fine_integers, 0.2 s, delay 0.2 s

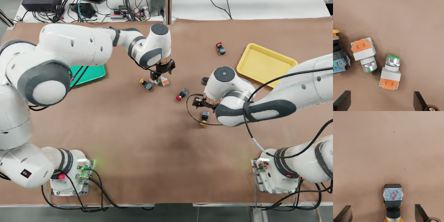R 266 -182 85, -1 -1 -100, -25 -97 1, 84. L 472 44 84, 0 0 -100, 57 -82 0, 85. Camera -50 21 934, 34 1 -94, 0 -100 -1
26622,-18223,8507,31054,-3975,-195,8395,47222,4397,8443,-29947,-9346,36,8460

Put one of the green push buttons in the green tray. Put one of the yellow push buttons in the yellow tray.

24137,-19527,9376,31217,-4014,-102,8393,47242,4372,8453,-29957,-9348,54,8460
